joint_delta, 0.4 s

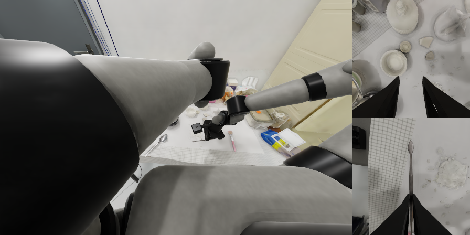R joints 38 148 64 -145 73 33 -30, 365 -104 74, -2 15 -99, 99 16 1, 5. L joints -77 -34 -66 2 49 53 -33, 598 -81 138, 20 -19 -96, -67 -74 0, 37. Torso joints 548. Base. Camera 61 59 548, 69 0 -72, 1 -100 0

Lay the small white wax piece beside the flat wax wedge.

R500500500500500500500495 L500500500500500500500501 B505504523
